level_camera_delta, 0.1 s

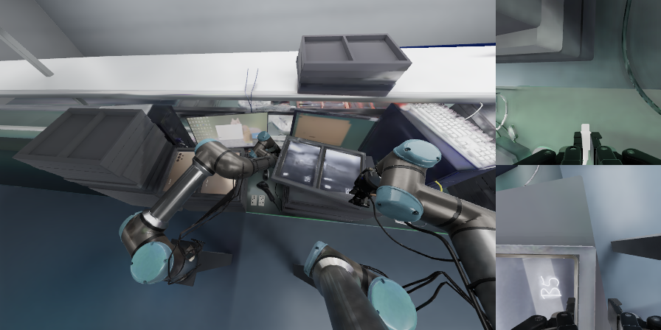R 381 627 212, 0 100 0, -37 0 -93, 37. L 193 994 653, 51 86 -7, -85 51 11, 11. Camera 1033, -7 85 53, 100 9 0

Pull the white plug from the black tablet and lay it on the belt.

R500500500500500500499 L503510499500500500515
